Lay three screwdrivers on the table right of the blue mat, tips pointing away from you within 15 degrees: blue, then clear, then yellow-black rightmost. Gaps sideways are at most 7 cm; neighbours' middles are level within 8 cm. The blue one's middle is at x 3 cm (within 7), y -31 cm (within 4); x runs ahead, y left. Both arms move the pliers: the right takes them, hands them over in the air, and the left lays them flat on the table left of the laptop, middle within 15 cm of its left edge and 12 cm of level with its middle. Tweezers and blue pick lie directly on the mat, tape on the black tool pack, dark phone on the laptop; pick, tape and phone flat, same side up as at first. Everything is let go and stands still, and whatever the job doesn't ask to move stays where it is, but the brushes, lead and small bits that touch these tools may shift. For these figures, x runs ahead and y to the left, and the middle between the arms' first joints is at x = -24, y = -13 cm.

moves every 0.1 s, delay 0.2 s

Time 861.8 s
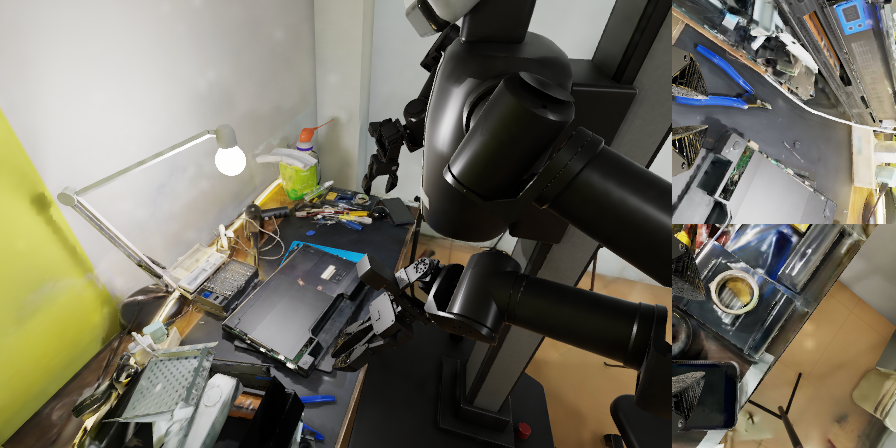C537 R538664511495597525597499524061e595550533 L499654345429569485492514599022e602572303

R522498507491503498500
R510498505496502500500
R507499505497502500500
R510499501495501499500
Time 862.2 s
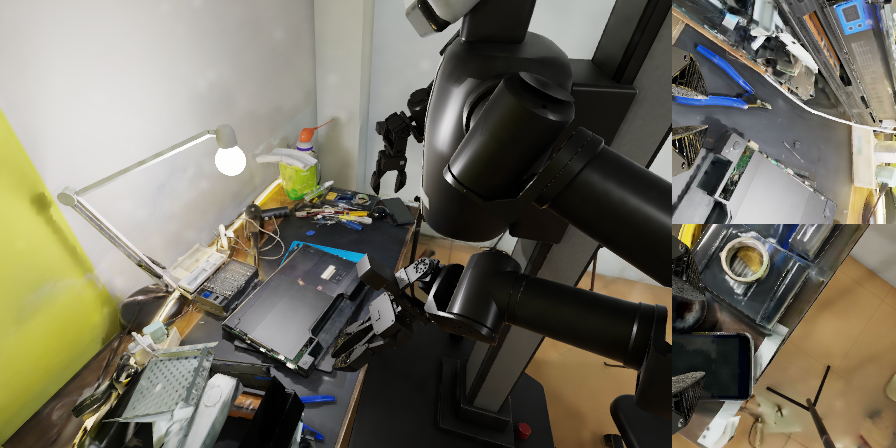C537 R545664511498599513598500522061e607545530 L499654345429569485492514599022e602572303

R510499504496502499500
R507499504497501500500
R506499502497501500500
R505499503498501500500
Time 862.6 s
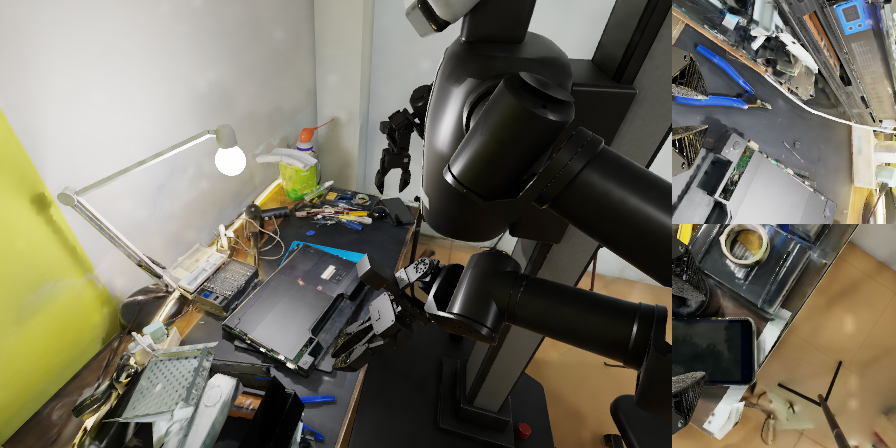C537 R550664511499600506598500521061e613543529 L499654345429569485492514599022e602572303

R504499502498501500500e502495499
R504499502498501499500e501494500
R506500502498500499500
R504500502
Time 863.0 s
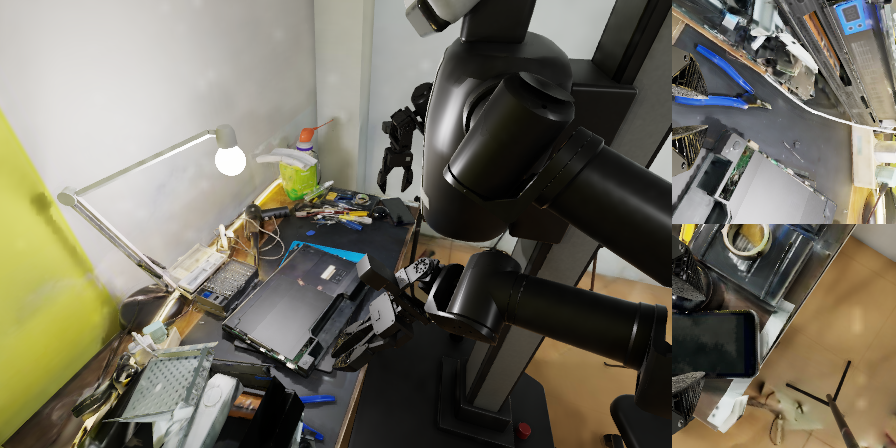C537 R552664511500600502598500520061e615542528 L499654345429569485492514599022e602572303

R502500502
hold
hold
hold
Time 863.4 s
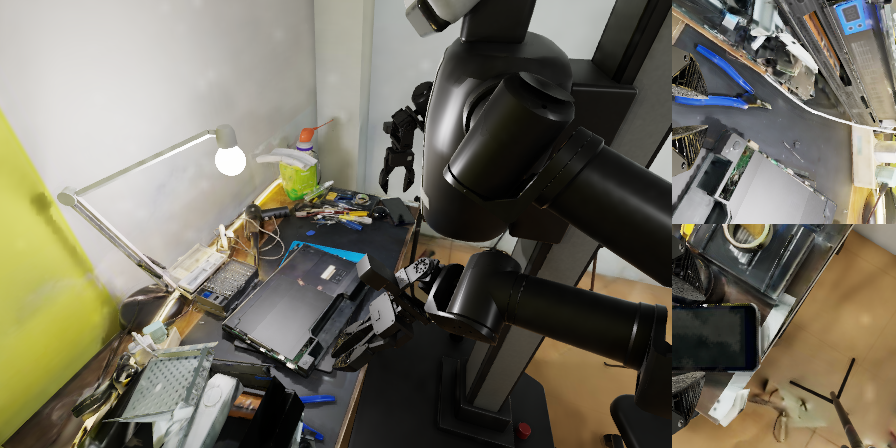C537 R553664511500600501598500520061e615541528 L499654345429569485492514599022e602572303

R501511502499501500531
R501520503499501500531
R503522502500500499524
R503518500500499499510
R503515499
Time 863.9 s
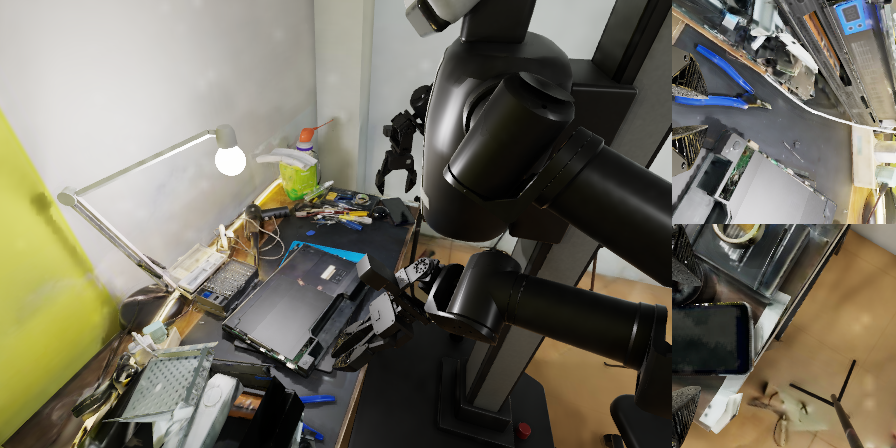C537 R552669512499600500598501519086e613542529 L499654345429569485492514599022e602572303

R502513499
R502508499
R502506499
R501506499
